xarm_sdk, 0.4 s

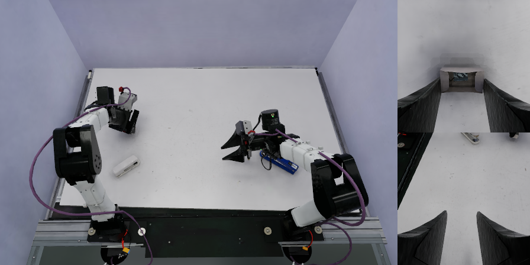R 249 -76 125, -9 98 -18, 100 9 -1, 43. L 416 320 31, 45 -23 -86, -38 -92 4, 54. Camera -157 10 951, 51 1 -86, -1 -100 -1
right.set_servo_cartesian([249.0, -76.4, 125.4, -175.6, -79.6, 90.8])
right.set_gripper_position(396)
left.set_servo_cartesian([415.5, 320.1, 30.6, 177.4, -30.4, -21.3])
left.set_gripper_position(505)

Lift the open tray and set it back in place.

right.set_servo_cartesian([249.1, -76.3, 125.5, -176.0, -79.6, 91.2])
right.set_gripper_position(390)
left.set_servo_cartesian([422.9, 320.8, 17.5, 179.0, -30.9, -22.0])
left.set_gripper_position(403)
